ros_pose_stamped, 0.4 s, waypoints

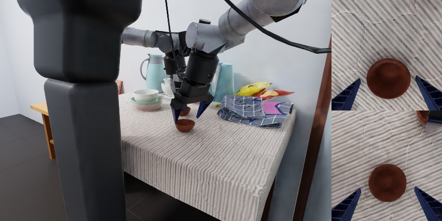R 226 -188 53, 14 38 -91, 94 -35 0, 97. L 374 -73 36, 18 -15 -97, -64 -77 0, 98. Camera -359 -537 294, 76 58 -30, 61 -80 0
right_pose: {position: {x: 0.2258, y: -0.1884, z: 0.0525}, orientation: {x: -0.803, y: -0.559, z: -0.170, w: 0.118}}
right_gripper: {position: 0.0972}
left_pose: {position: {x: 0.3742, y: -0.0731, z: 0.0364}, orientation: {x: 0.933, y: -0.340, z: 0.113, w: 0.042}}
left_gripper: {position: 0.0977}

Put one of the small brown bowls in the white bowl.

right_pose: {position: {x: 0.2256, y: -0.1884, z: 0.0526}, orientation: {x: -0.804, y: -0.558, z: -0.170, w: 0.118}}
right_gripper: {position: 0.0980}
left_pose: {position: {x: 0.3729, y: -0.0739, z: 0.0336}, orientation: {x: 0.933, y: -0.340, z: 0.111, w: 0.039}}
left_gripper: {position: 0.0324}
